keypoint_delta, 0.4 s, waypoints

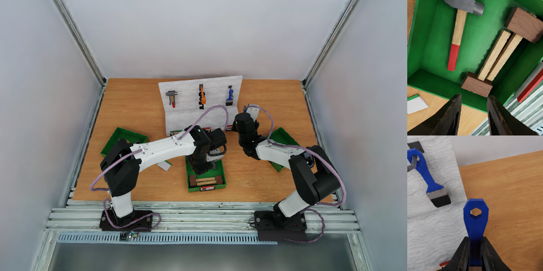R 185 810 568, 11 43 90, 98 13 -18, 11. L -13 846 338, 0 100 0, 53 0 -85, 27. Camera 951, 1 86 50, 100 -1 0

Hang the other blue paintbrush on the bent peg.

R483498531457471506436463522 L500500500497500504502500496
